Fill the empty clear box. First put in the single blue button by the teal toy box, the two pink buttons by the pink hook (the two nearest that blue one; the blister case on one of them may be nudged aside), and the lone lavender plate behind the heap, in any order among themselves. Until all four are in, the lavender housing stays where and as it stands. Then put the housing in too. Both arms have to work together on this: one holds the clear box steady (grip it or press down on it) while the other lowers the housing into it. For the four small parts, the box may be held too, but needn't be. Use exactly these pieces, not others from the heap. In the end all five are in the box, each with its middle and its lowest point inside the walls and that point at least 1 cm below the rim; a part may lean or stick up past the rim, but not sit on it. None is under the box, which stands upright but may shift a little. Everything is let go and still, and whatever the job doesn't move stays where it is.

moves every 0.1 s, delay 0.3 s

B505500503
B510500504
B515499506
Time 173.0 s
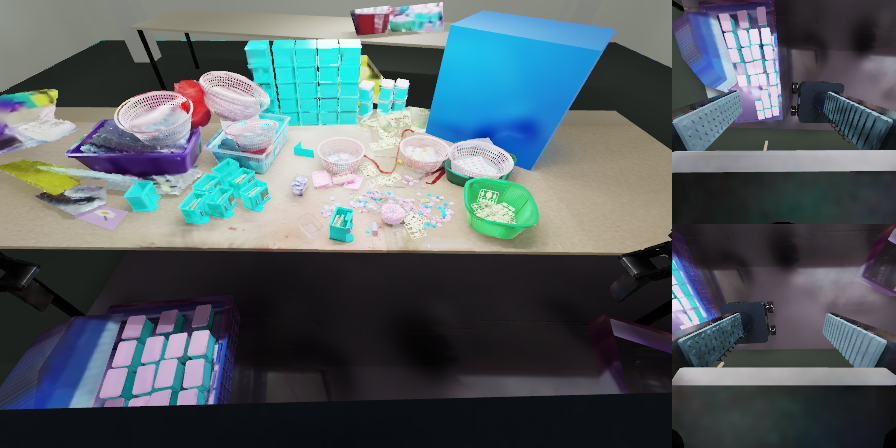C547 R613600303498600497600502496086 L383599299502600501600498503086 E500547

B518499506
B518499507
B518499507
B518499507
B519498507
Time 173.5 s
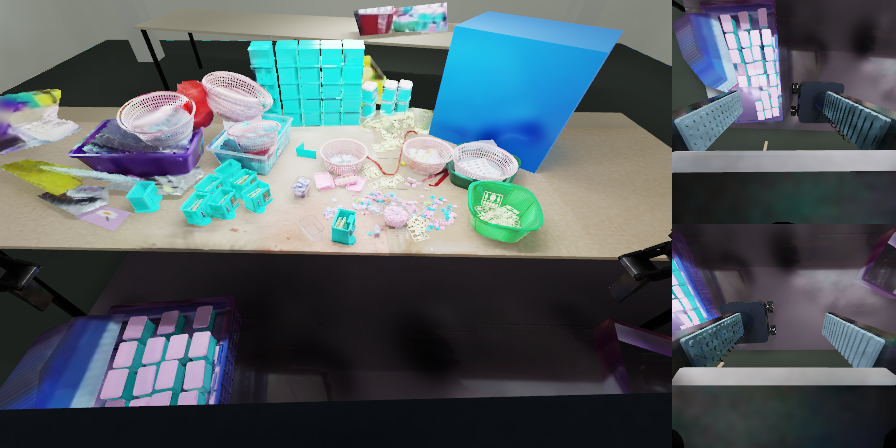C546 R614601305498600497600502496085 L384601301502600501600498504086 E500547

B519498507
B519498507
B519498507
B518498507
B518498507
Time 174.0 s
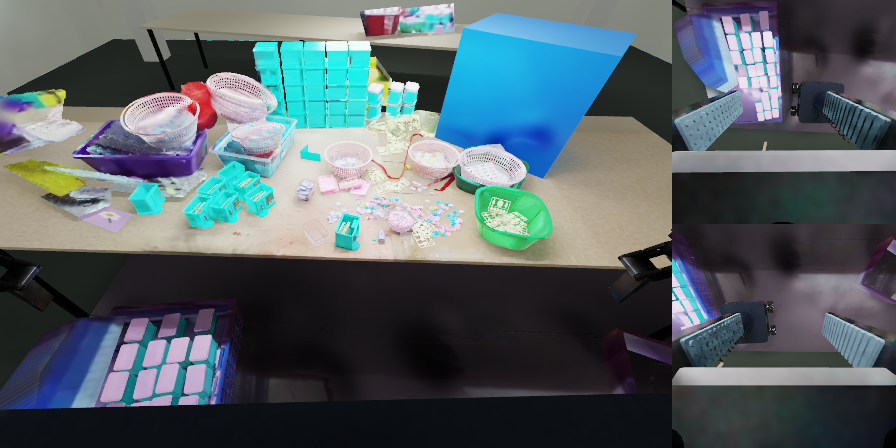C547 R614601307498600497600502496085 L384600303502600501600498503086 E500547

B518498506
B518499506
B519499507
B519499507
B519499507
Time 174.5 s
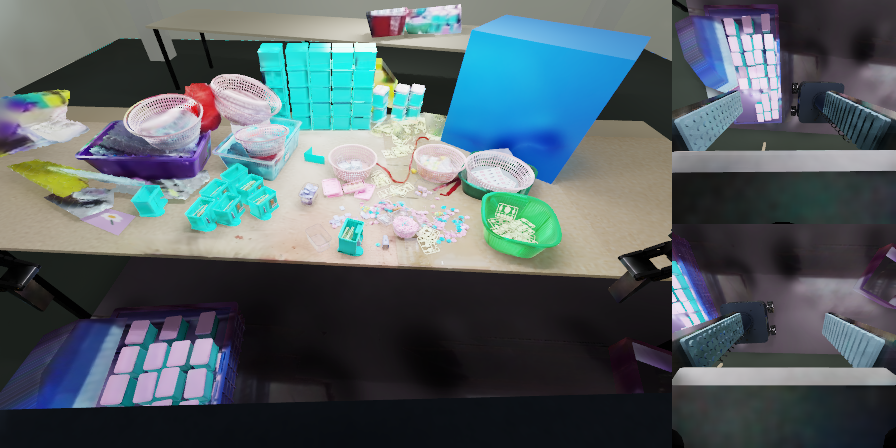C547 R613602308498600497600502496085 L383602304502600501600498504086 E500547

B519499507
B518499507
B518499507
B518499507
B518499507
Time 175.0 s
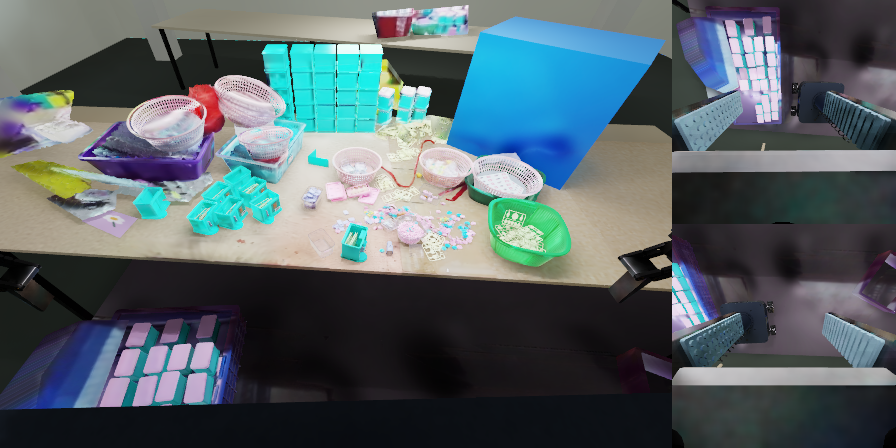C546 R614601305498600497600502496085 L384600302502600501600498503086 E500547

B519499507
B519499507
B519499507
B519499506
B518499506
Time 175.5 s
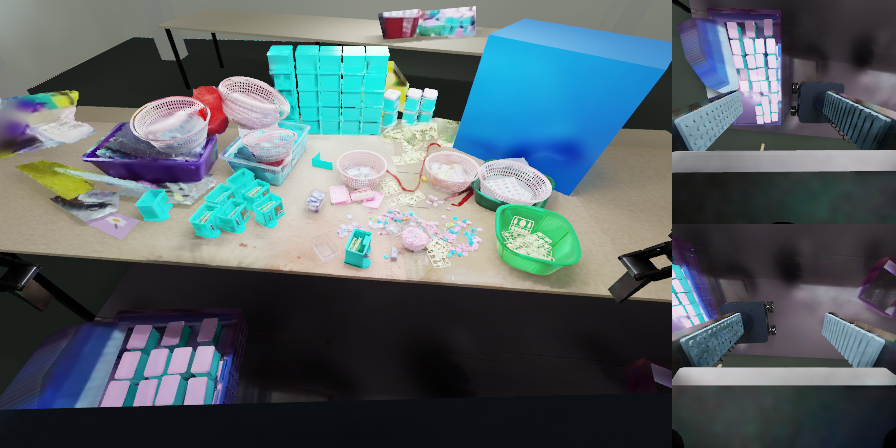C547 R614601305498600497600502497085 L384601300502600501600498504086 E500547

B518499507
B518499507
B519500507
B519500507
B519500507
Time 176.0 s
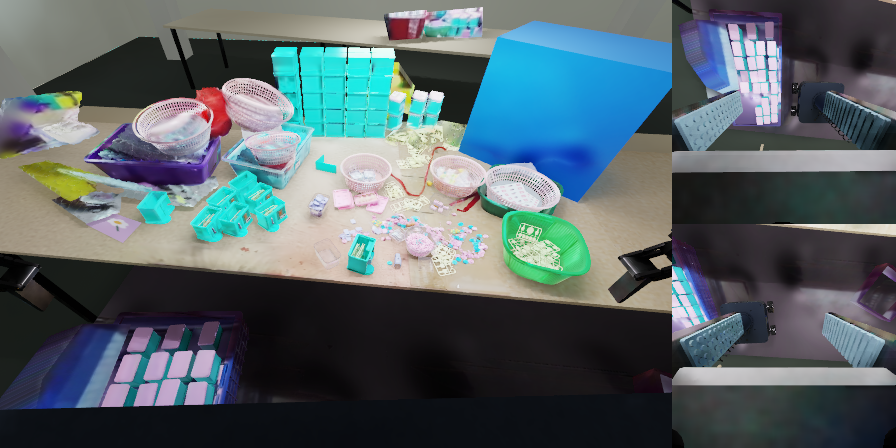C546 R615599305498600497600502496085 L385599302502600501600498504086 E500547

B519500507
B518500507
B518500507
B518500507
B519500507
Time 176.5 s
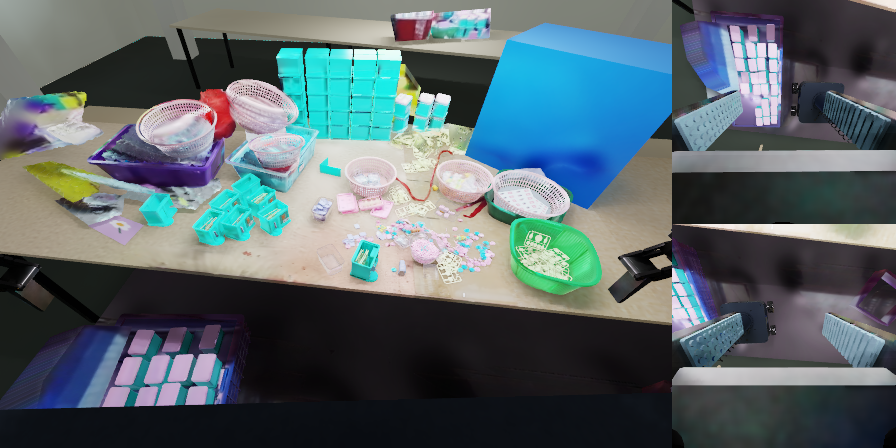C546 R613598305498600497600502495085 L383598303502600501600498503086 E500547

B519500506
B519500506
B519500507
B519500507
B518500507
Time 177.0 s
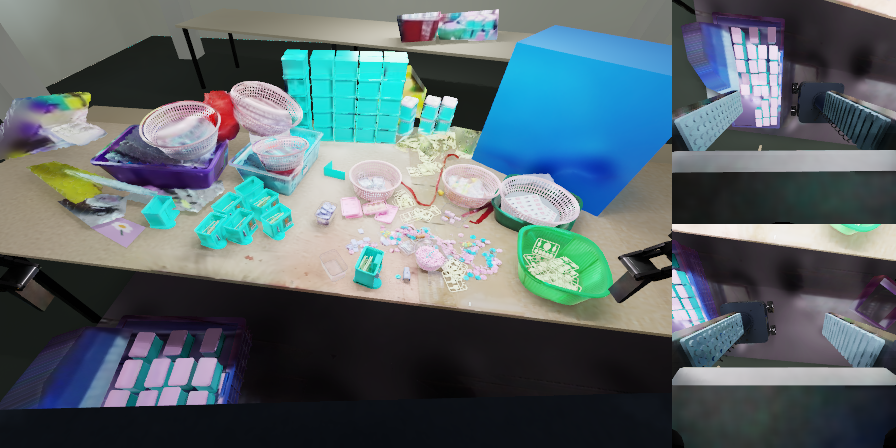C547 R617598300498600497600502496085 L387598297502600501600498503086 E500547

B518500507
B518500507
B519500507
B519500507
B519500507
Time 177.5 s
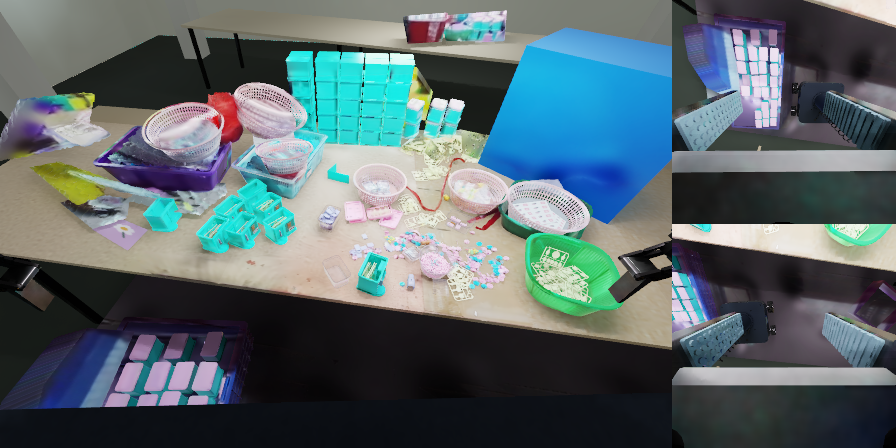C546 R615600304498600497600502496085 L385600300502600501600498504086 E500547

B519500506
B519500506
B519500507
B518500507
B518500507
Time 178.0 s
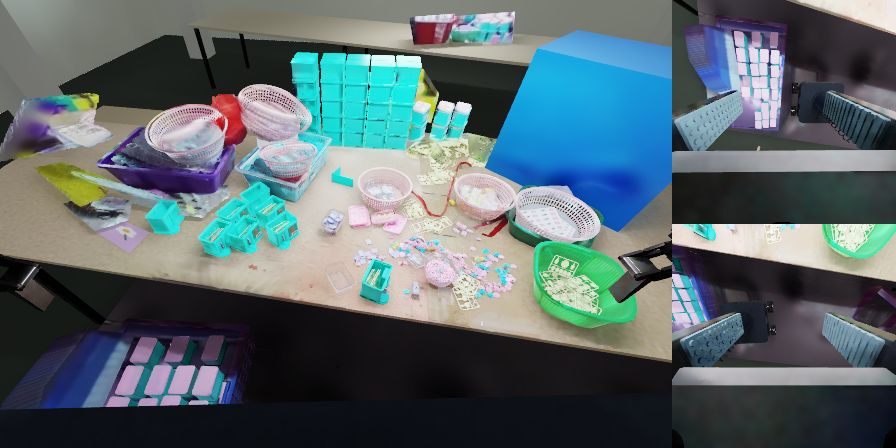C546 R616598305498600497600502497085 L386597300501600501600498504086 E500547

B518500507
B519500507
B519500507
B519500506
B519500506
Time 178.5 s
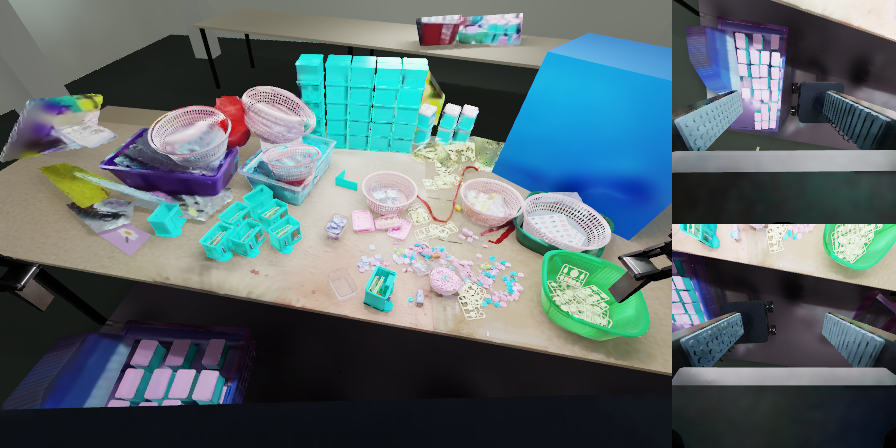C547 R610603304498600497600502494085 L380603304502600501600498502086 E500547

B519500507
B519500507
B518500507
B518500507
B518500507
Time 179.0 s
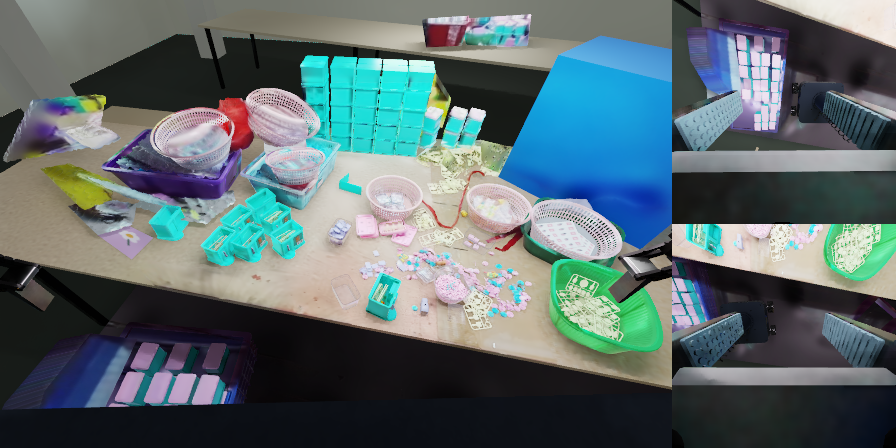C546 R613598305498600497600502496085 L383597300502600501600498504086 E500547

B519500507
B519500507
B519500507
B519500506
B519500506
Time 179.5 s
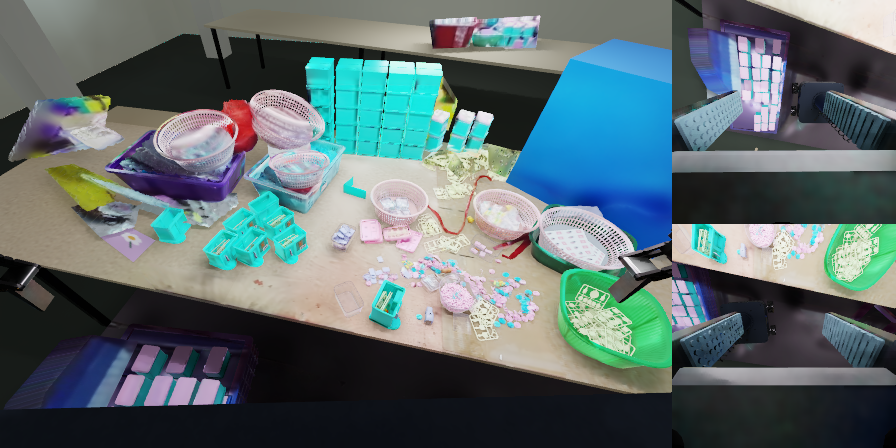C546 R614598304498600497600502496085 L384598302502600501600498503086 E500547

B519500507
B519500507
B518500507
B518500507
B518499507
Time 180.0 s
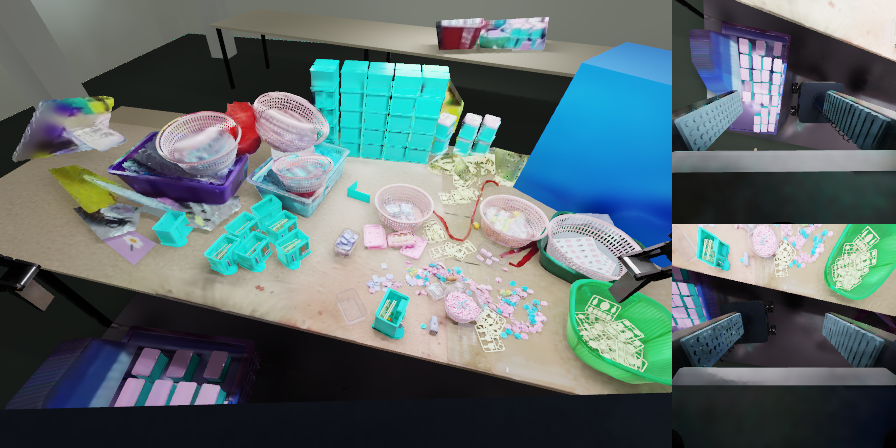C546 R616597305498600497600502495085 L386597305502600501600498502086 E500547

B519499507
B519500507
B519500507
B519500507
B519500506
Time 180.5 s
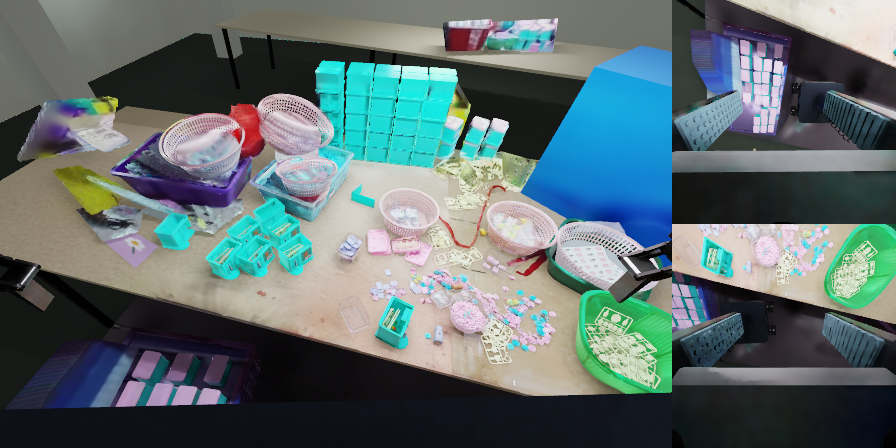C547 R615602303498600497600502497085 L385602298501600501600498504086 E500547

B519500507
B519500507
B518500507
B518500507
B518500507
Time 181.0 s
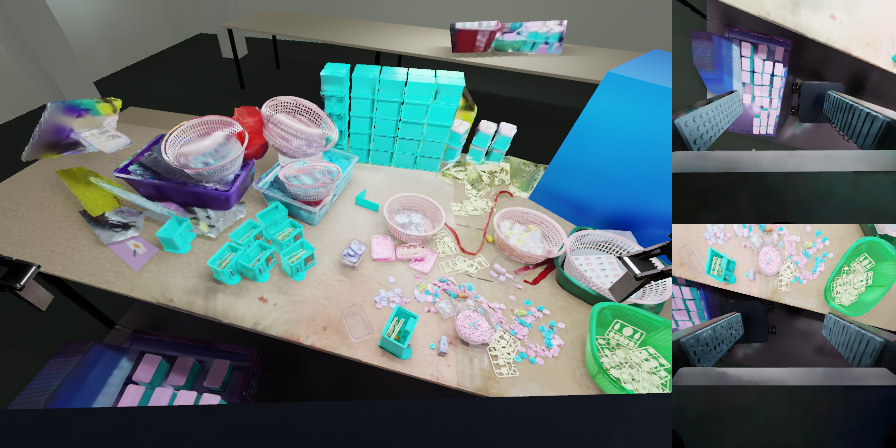C547 R613596304498600497600502496085 L383595301502600501600498503086 E500547

B519500507
B519500506
B519500507
B519499507
B519499507
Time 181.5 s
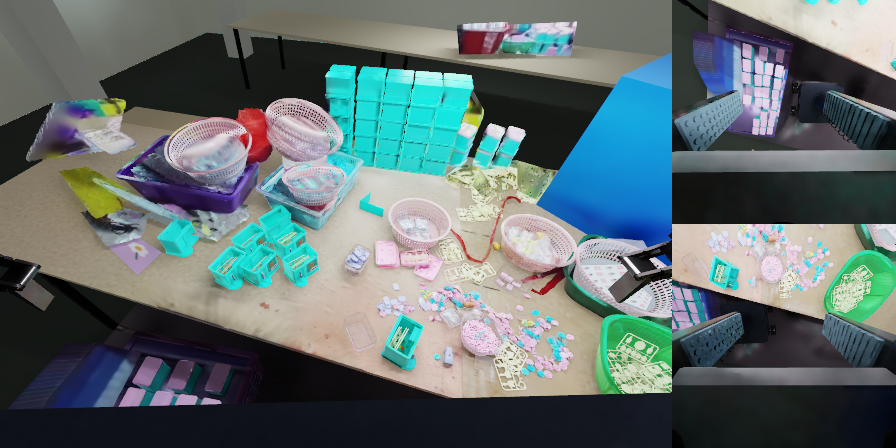C546 R614600307498600497600502496085 L384600304502600501600498503086 E500547

B519499507
B519500507
B519500506
B518500506
B518500507
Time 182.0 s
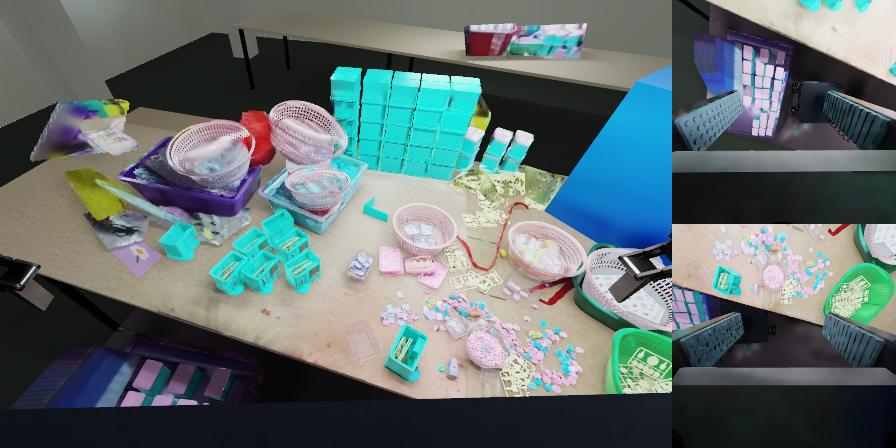C546 R613601305498600497600502496085 L383601302502600501600498503086 E500547

B518500507
B519500507
B519500507
B519500507
B519500507
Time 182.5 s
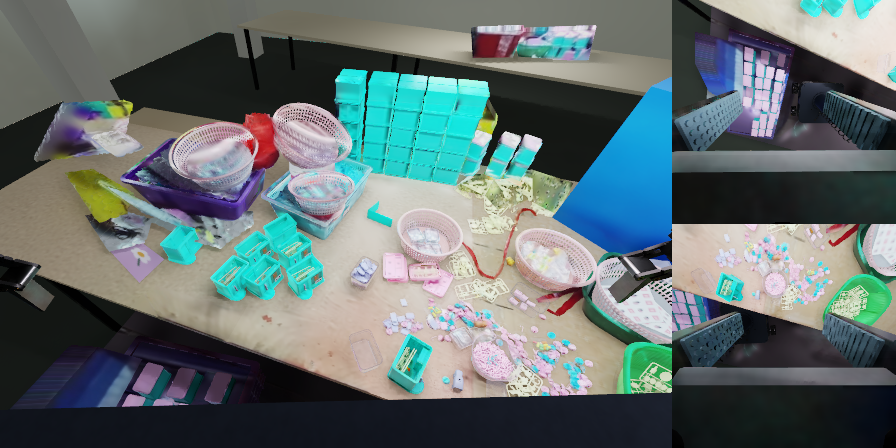C547 R614599304498600497600502495085 L384599302502600501600498503086 E500547

B519500507
B519500507
B514500505
B509500503
hold
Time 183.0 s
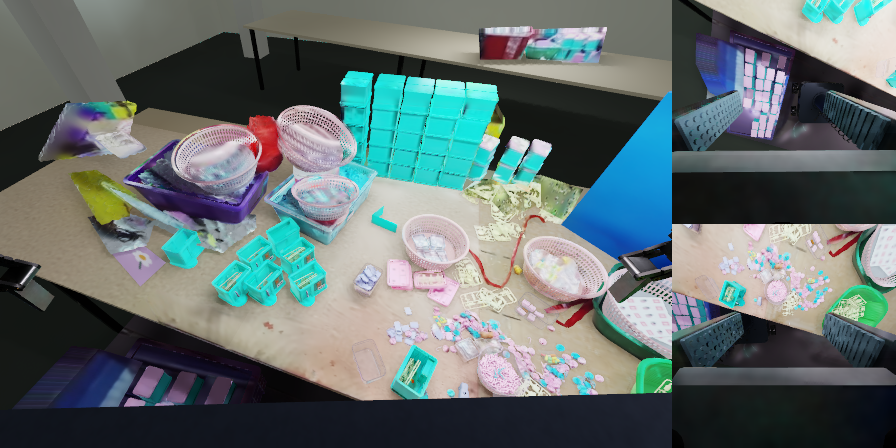C547 R616600305498600497600502497085 L386599300502600501600498504086 E500547

hold
hold
hold
hold
R494510508500494500495
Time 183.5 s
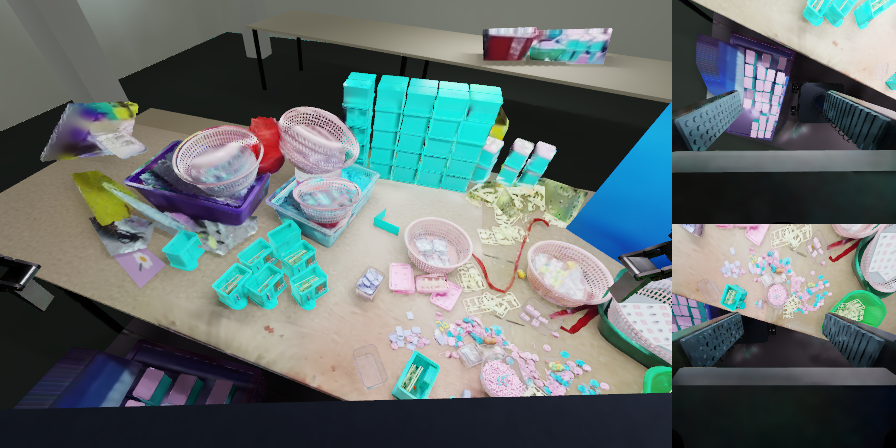C546 R615600307498600497600502496085 L385600303502600501600498504086 E500547

R488520516500488500495
R481531524500481500488
R476539530500476500492
R473543533500475500489
R473544533500474500494
R473545532500474500488
R472545532500474500492
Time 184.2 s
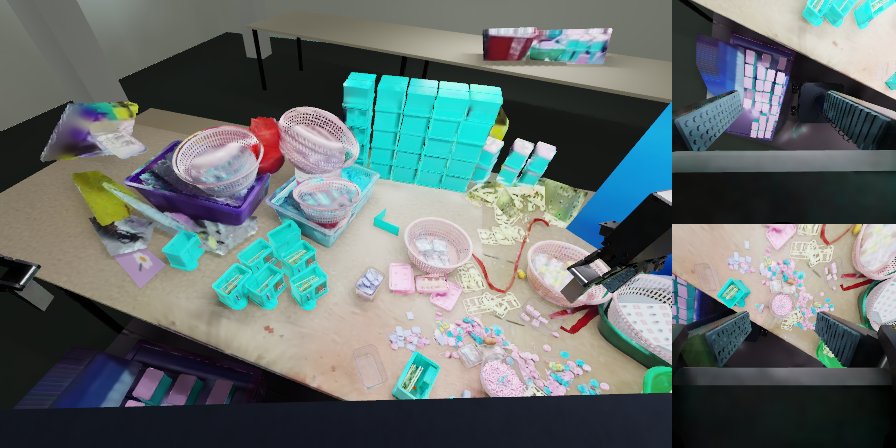C546 R606615319499600498596502529072 L385600303502600501600498504086 E500547

R470546531500474500488
R469546530500473500493
R470546529500474500489
R468547527500474500493
R467547525500473500488
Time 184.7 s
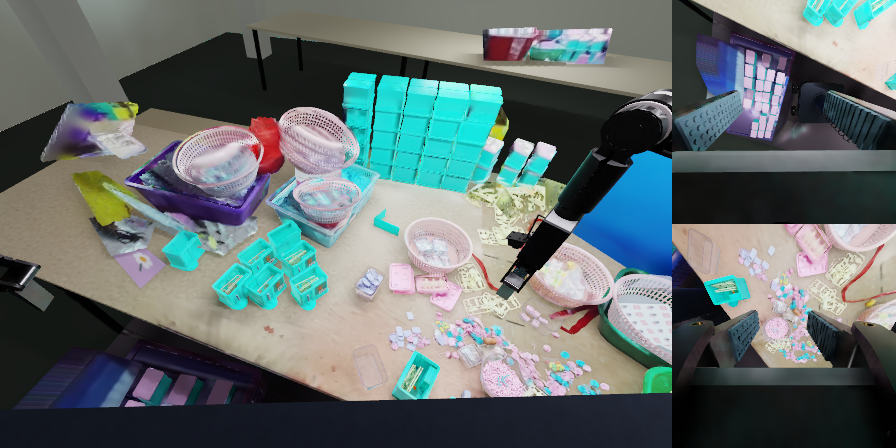C546 R591638336499600498570502572054 L385600303502600501600498504086 E500547

R467547524500474500493
R466548522500474500493
R465549520500474500500
R467550518500475500500
R468551516500475500500
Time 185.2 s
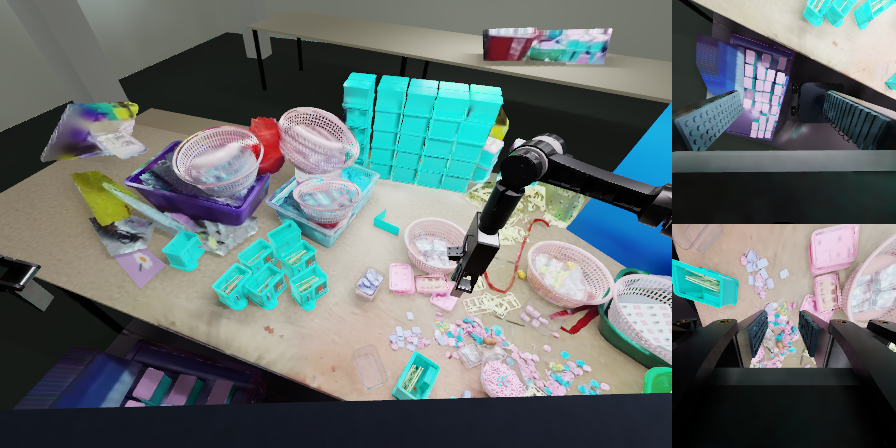C546 R574663351500600499526501597037 L385600303502600501600498504086 E500547

R475553512500487500500
R480554508
R489544503
R494534500
R497518500
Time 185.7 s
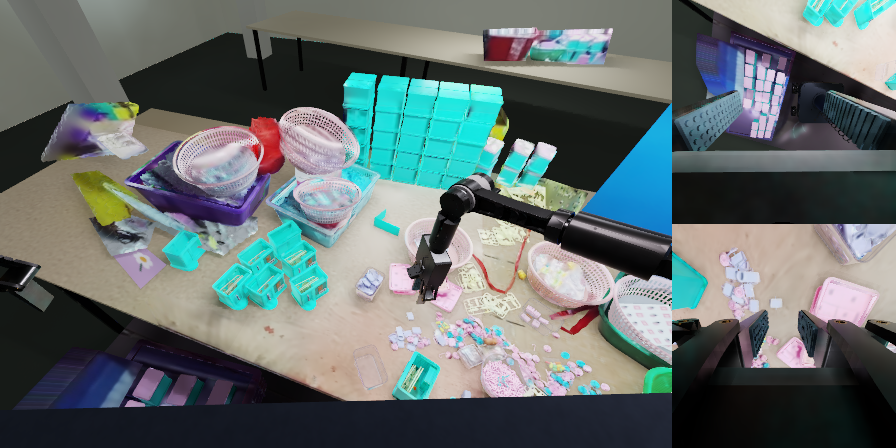C546 R559691360500600500489500599035 L385600303502600501600498504086 E500547

R499504499
hold
hold
R501502499500515500500
R501503498500530500500
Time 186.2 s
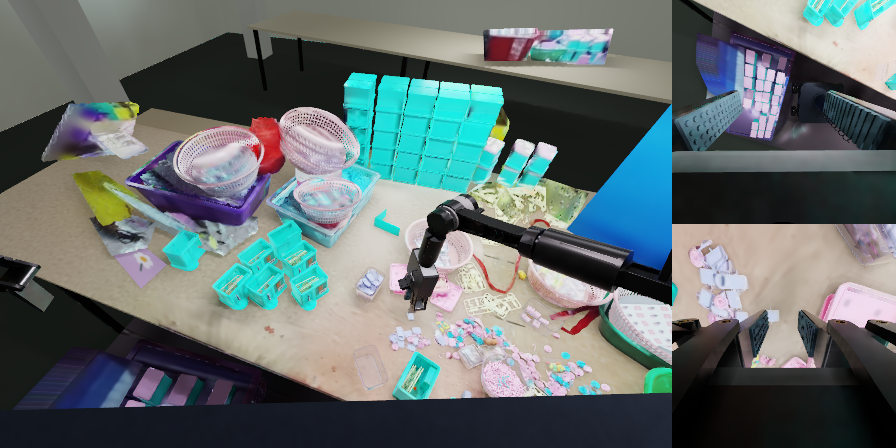C546 R557703360500600499489501599035 L385600303502600501600498504086 E500547

R501503497500532500500
R501503497500532500500
R501503497500533500500
R501503497500533500500
R501503496500532500500
R501503497500532500500
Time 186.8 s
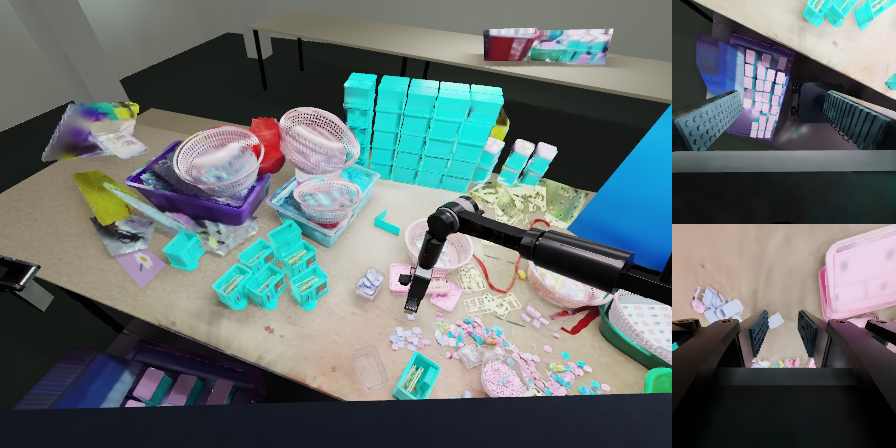C546 R557704359500600499544501590035 L385600303502600501600498504086 E500547

R501503497500533500500
R501503497500533500500
R501503497500532500500
R501503497500532500500
R501508498500518500500
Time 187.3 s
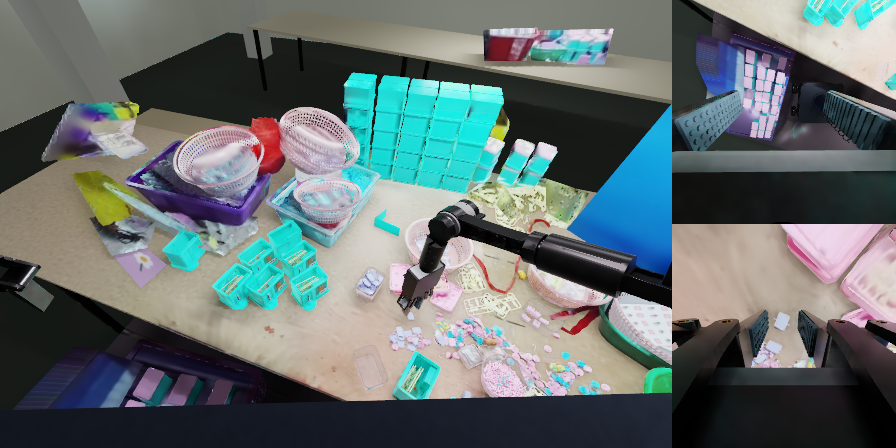C546 R557705358500600499590501545035 L385600303502600501600498504086 E500547

R500513500
R499511500
R499506499
R500502499
hold
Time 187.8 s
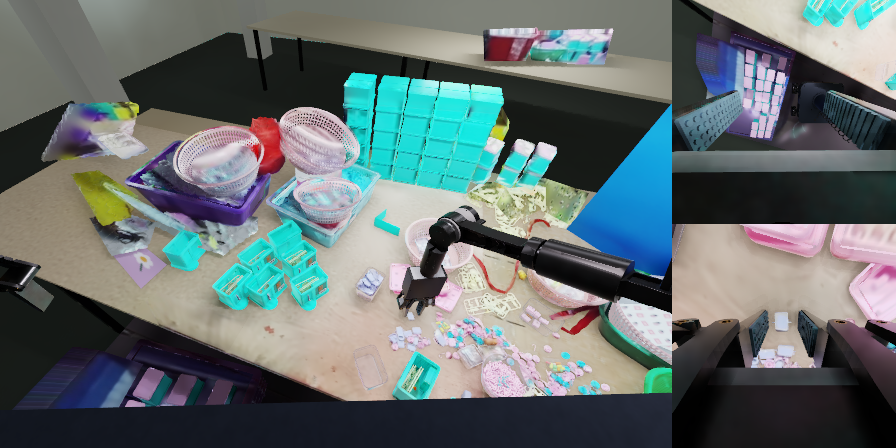C546 R558709357500600499599500511035 L385600303502600501600498504086 E500547

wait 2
R500501501
R500502501
R500502500
R500502500
R500502500
hold
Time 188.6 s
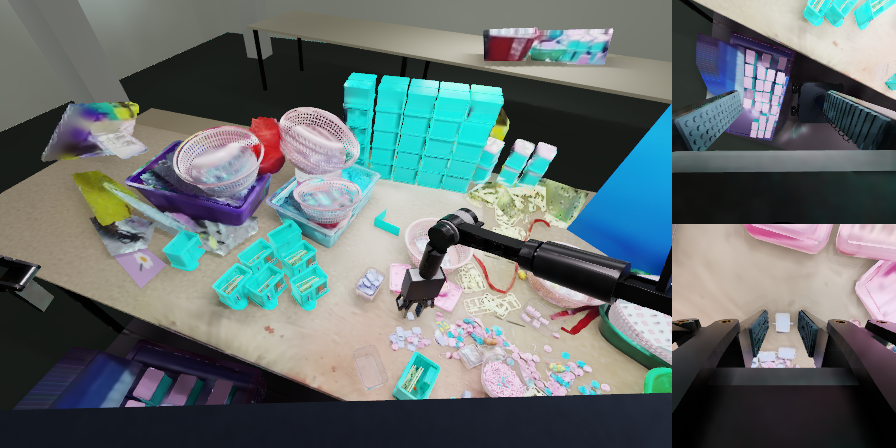C546 R558711357500600499599500511035 L385600303502600501600498504086 E500547

R500502500
R500502500
R500501500
R500500500
hold
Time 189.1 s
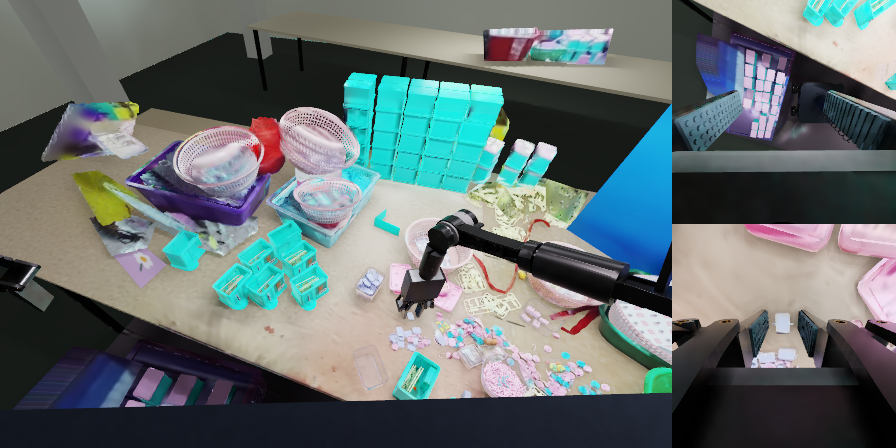C546 R558711357500600499599500511035 L385600303502600501600498504086 E500547

hold
R500499500
hold
hold
R500499500500500500483
R500498500500500500483
R500499500500500500490
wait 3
R500500500500500500495
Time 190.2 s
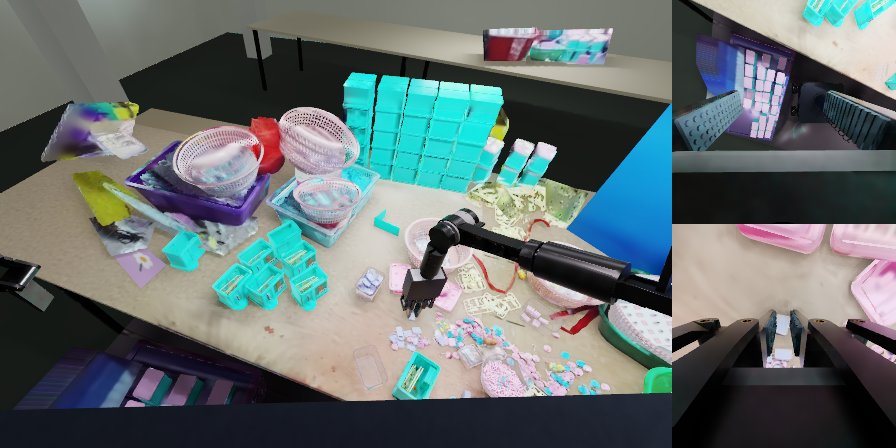C546 R559711357500600499599500510016 L385600303502600501600498504086 E500547

R500500500500500500494
R500500500500500500495
hold
hold
hold
hold
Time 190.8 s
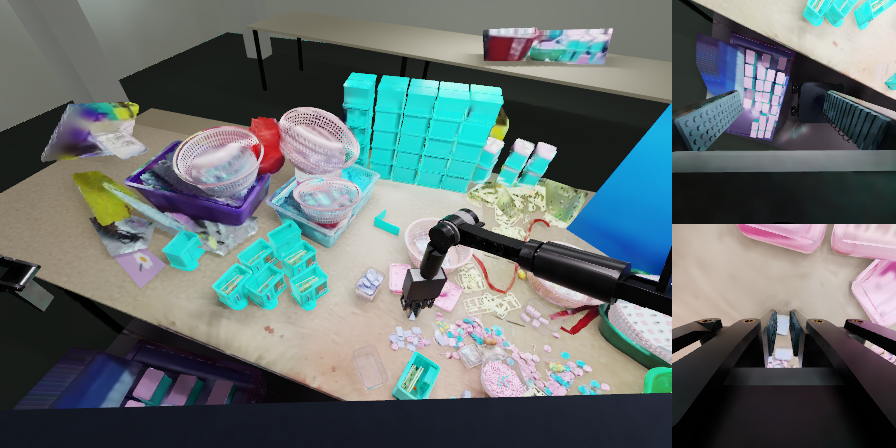C546 R559711357500600499599500511014 L385600303502600501600498504086 E500547

R500487500
R500473500
R498458499
R498448498
R490462489501487500500
R482479480501475500500
R480492476500470500500
R479498476500468500500
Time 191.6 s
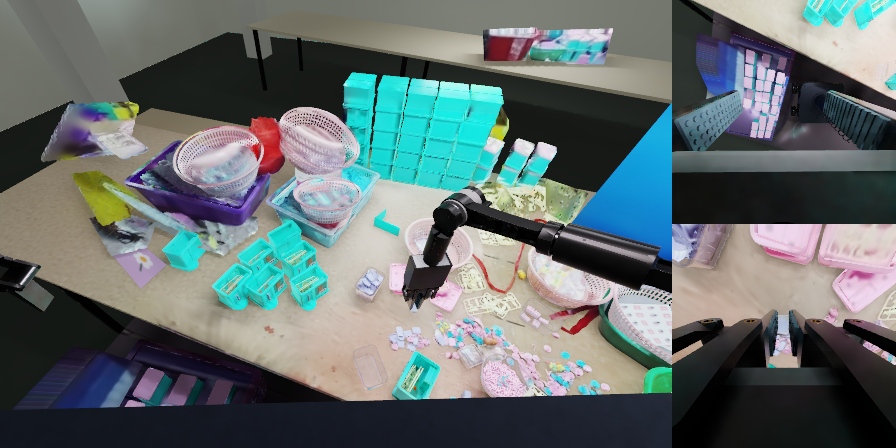C546 R556693355500600499599500515013 L385600303502600501600498504086 E500547

R478500474500467500500
R478500474500467500500
R478500474500467500500
R478500475500467500500
R478501475500468500500
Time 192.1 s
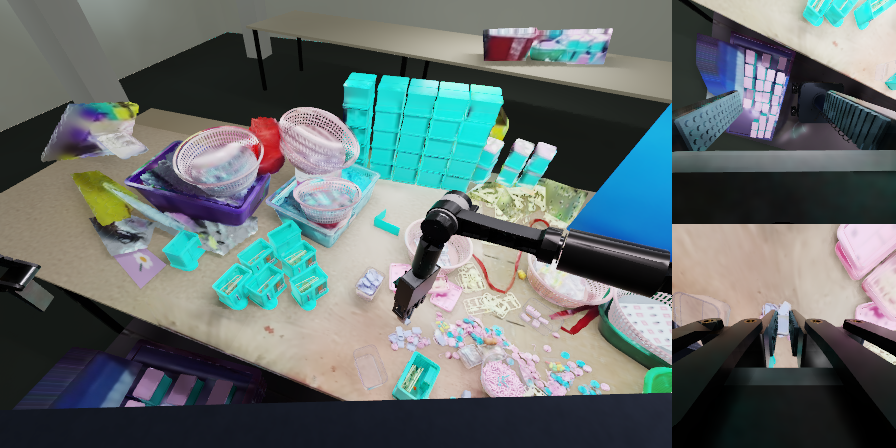C546 R546689342500600500573500568013 L385600303502600501600498504086 E500547

R478501474500467500500
R478500474500467500500
R477500474500467500500
R477501474500467500500
R478502474500468500500
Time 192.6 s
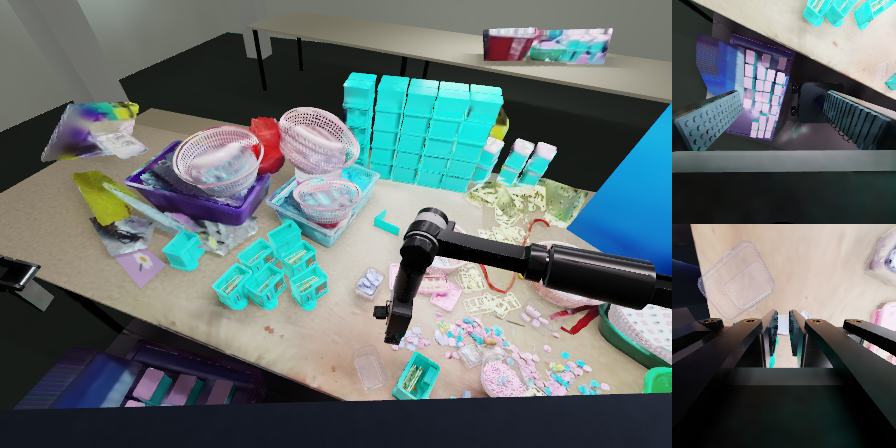C546 R534689328500600500517500599013 L385600303502600501600498504086 E500547

R480506477500482500500
R482510480500496500500
R491507489
R498502496
hold
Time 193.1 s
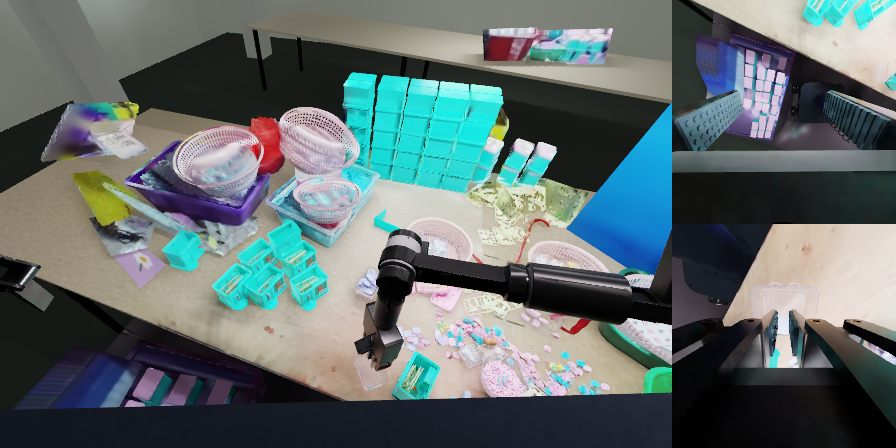C546 R523691314500600500469500595013 L385600303502600501600498504086 E500547

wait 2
R501512502500502500500
R502524502499504500500
R502530500
R501533499
R500526499
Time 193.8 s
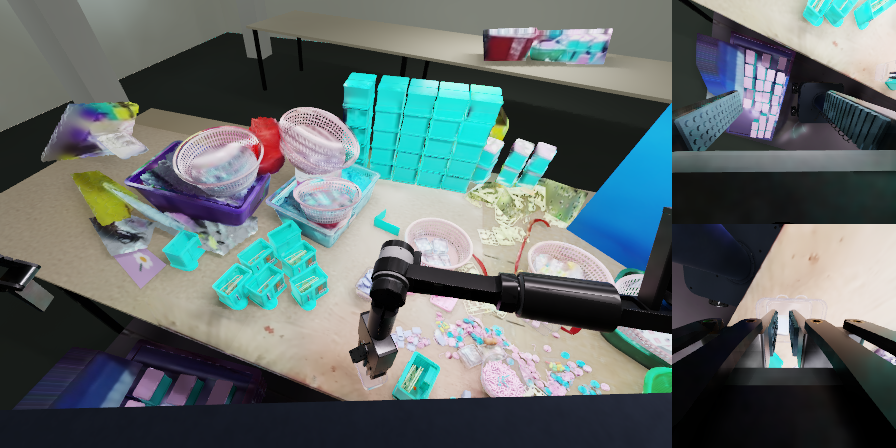C546 R522695313500600500470500595013 L385600303502600501600498504086 E500547

R500519499
R499509499500500500516
R499502499500500500516
R500500500500500500512
hold
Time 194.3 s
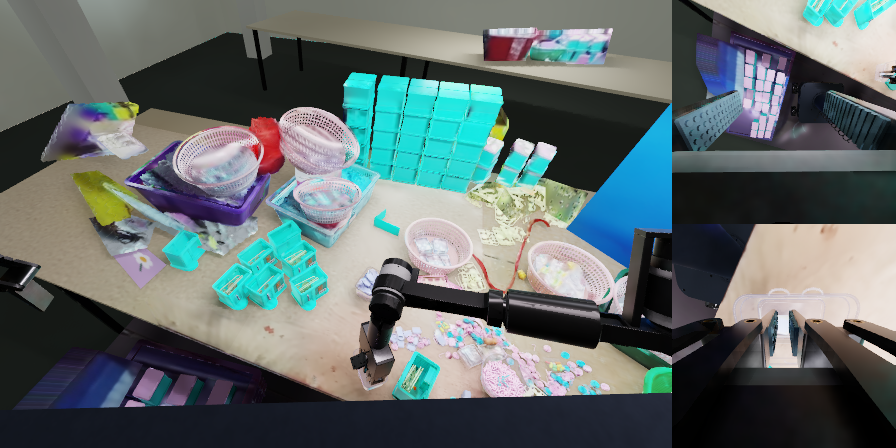C546 R523708313500600499472501596014 L385600303502600501600498504086 E500547

hold
hold
R500486500
R500472499
R501456501
R502445502
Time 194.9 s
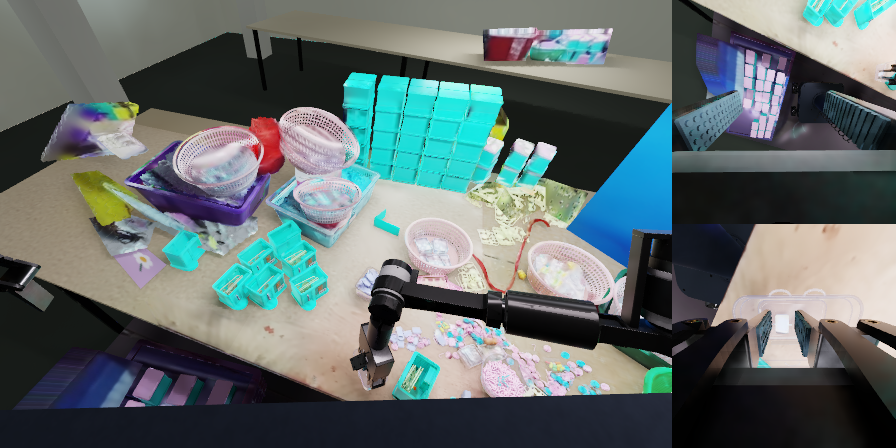C546 R523708313500600499472501596027 L385600303502600501600498504086 E500547

R523456508501502500500
R545472512501503500500
R557487513500503500500
R563498515500504499500
R563500514500504499500
